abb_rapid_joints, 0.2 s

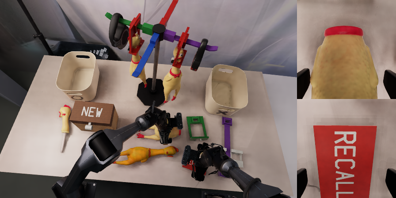R joints 21 87 -25 4 34 -58, 169 -231 34, 0 0 -100, 97 -26 0, 100. L joints -47 132 -94 -21 47 53, 309 -86 36, 1 -33 -95, -100 -8 2, 100. Camera 53 10 902, 44 2 -90, 9 -100 2
T_ROB_R: MoveAbsJ [21.3,87.4,-25.3,4.3,33.7,-57.6], vmax, fine, tool0;
T_ROB_R: g_MoveTo 99.6;
T_ROB_L: MoveAbsJ [-47.3,132.2,-94.4,-21.3,46.6,52.7], vmax, fine, tool0;
T_ROB_L: g_MoveTo 99.6;

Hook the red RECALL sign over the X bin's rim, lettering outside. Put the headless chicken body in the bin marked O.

T_ROB_R: MoveAbsJ [21.2,89.4,-23.6,5.6,29.9,-58.6], vmax, fine, tool0;
T_ROB_L: MoveAbsJ [-47.6,133.2,-94.4,-21.5,44.6,53.1], vmax, fine, tool0;
